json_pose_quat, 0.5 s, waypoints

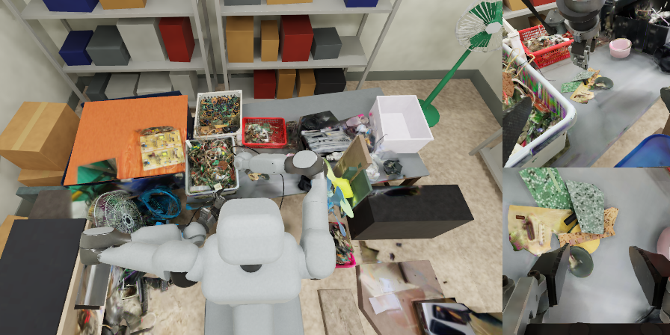R 613 -59 107, 40 -32 -86, 46 -75 48, 52. L 392 84 232, 79 -51 -35, -54 -84 0, 99. Camera -154 -2 1408, 51 0 -86, -2 -100 -1
{"right": {"position": [0.613, -0.059, 0.107], "rotation": [0.217, 0.923, 0.282, 0.150], "gripper": 0.052}, "left": {"position": [0.392, 0.084, 0.232], "rotation": [0.163, 0.788, -0.231, 0.548], "gripper": 0.099}}

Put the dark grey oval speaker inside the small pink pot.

{"right": {"position": [0.590, -0.089, 0.095], "rotation": [0.192, 0.922, 0.318, 0.110]}, "left": {"gripper": 0.100}}
